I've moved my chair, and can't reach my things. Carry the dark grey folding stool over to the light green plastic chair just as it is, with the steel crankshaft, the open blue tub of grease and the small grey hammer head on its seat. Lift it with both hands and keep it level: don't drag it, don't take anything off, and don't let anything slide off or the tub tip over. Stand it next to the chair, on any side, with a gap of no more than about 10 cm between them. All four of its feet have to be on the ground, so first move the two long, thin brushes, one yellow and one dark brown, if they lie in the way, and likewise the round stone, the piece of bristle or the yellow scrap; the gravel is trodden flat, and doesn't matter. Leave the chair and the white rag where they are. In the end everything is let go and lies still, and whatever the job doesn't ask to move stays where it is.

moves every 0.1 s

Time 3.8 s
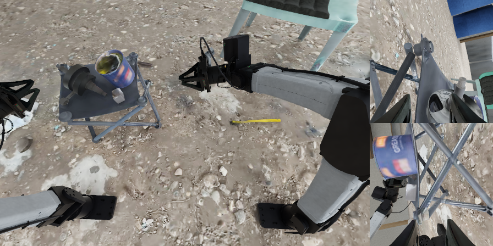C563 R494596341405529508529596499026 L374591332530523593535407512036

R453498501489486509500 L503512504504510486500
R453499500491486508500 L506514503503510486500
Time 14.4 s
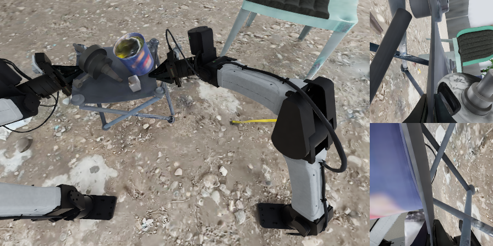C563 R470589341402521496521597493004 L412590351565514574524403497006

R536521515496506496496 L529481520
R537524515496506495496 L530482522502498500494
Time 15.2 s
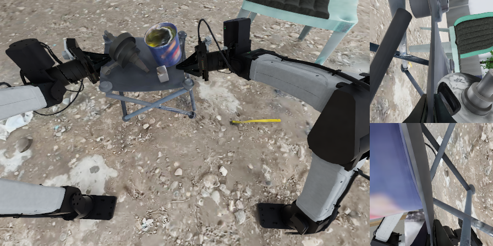C563 R494585344402521503521597490004 L436585359571515569524403496006

R537543517492507494496 L534490529502499497494
R535542516492507494496 L532488528503499497494
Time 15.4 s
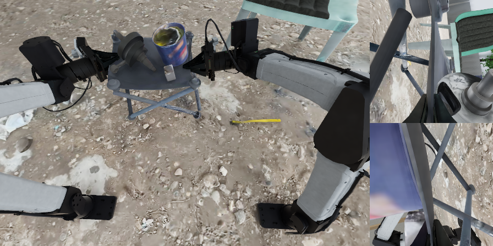C563 R500585346402522504521597488004 L442586362572516567524403498006

R536541516493507495496 L533483529504499497494
R537540516493507495496 L535479529506499497494
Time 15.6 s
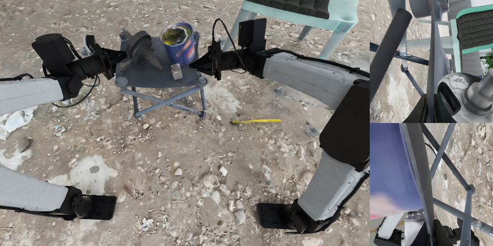C563 R505585347403522507521597487004 L448587364574516565523403497006

R535540515493506495496 L533477528506498497494
R536540515493506496496 L534476528506498497494
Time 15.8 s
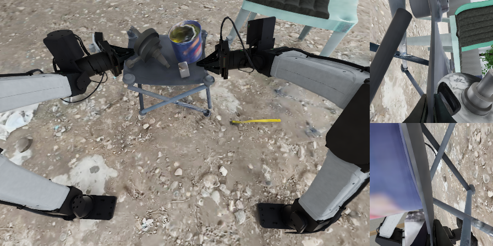C563 R511585348403521509520597487004 L454586367575516564523403496006

R537541515492506496496 L535475528507498497494
R535542514491506496496 L533475527506498497494
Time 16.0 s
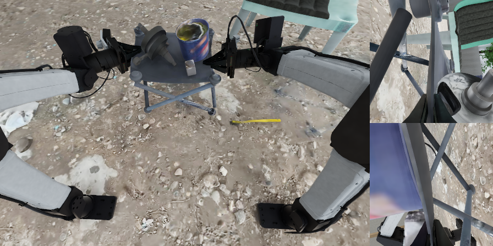C563 R517585350403521512520597487004 L460586370577516562523403495006

R535539517492506496496 L535473527507499496494
R536535519494506497496 L535471528508499496494
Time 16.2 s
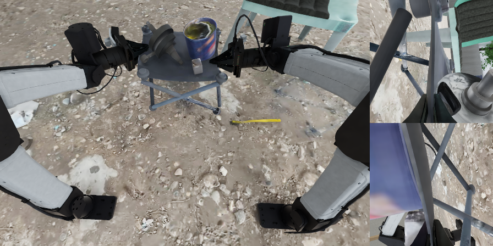C563 R523585351403521514520597486004 L467586372579516560523403495006

R533532520495506497496 L533469527508498496494
R534535521493505498496 L534465526508498496494
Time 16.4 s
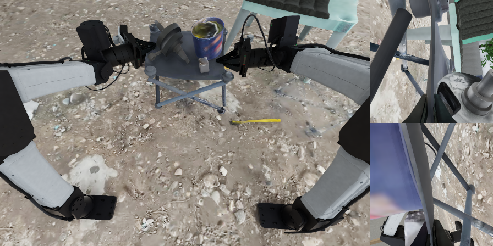C563 R528585352404522516519597485004 L473587375580516558523403495006

R535538522492505498496 L536462526509498495494
R533540523492505498496 L533460526510498495494
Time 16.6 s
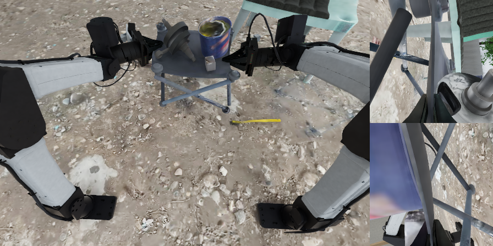C563 R534585354404522519519597484004 L479587378582516555523403495006

R534541523493504499496 L534457526511498495494
R534542524492504499496 L534456526511497495494
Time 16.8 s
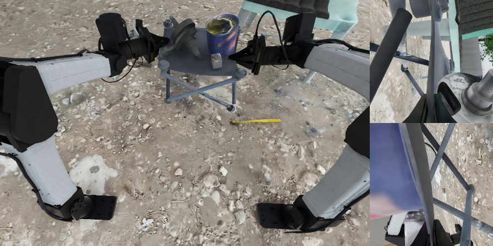C563 R539584355405522522519597484004 L485585381583516553522403494006

R532544524491503500496 L531457525511497495494
R533549525491503501496 L532458525510497495494
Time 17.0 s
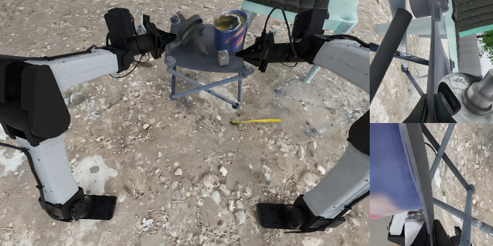C563 R545582356406522525519597485004 L491584384585514551521403492006

R534554525490503502496 L534461526510497495494
R531570520487502502496 L530472524509496495494
